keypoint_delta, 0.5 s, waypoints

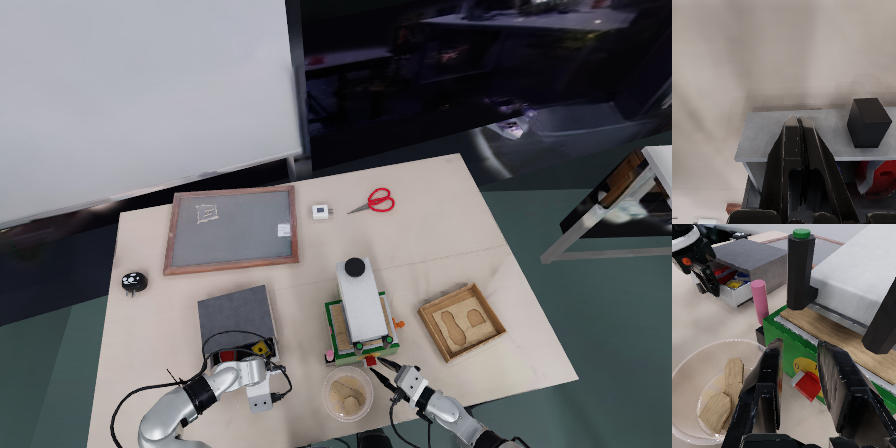R 103 935 166, -76 28 58, 60 -2 80, 24. L -173 1028 178, -3 98 21, -98 2 -20, 0. Camera 1067, 1 87 50, 100 -1 0

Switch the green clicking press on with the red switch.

R506517529522554485489556449 L491499532498497514498496514
